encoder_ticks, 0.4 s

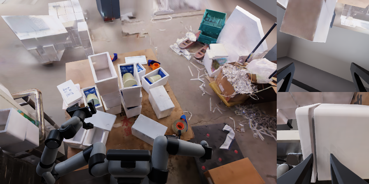R joints -27 72 -79 -74 109 22 -84, 272 -266 148, 48 88 2, -2 3 -100, 26. L joints 32 75 127 -136 20 -47 -83, 278 249 646, 94 3 -35, -13 95 -28, 89. Camera -151 -27 1382, 57 -1 -82, 1 -100 2
1738,2869,1148,1204,3288,2296,1090,26,2409,2901,3491,506,2278,1515,1099,89

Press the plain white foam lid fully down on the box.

1744,2872,1159,1182,3294,2289,1108,27,2409,2901,3491,506,2278,1515,1099,89
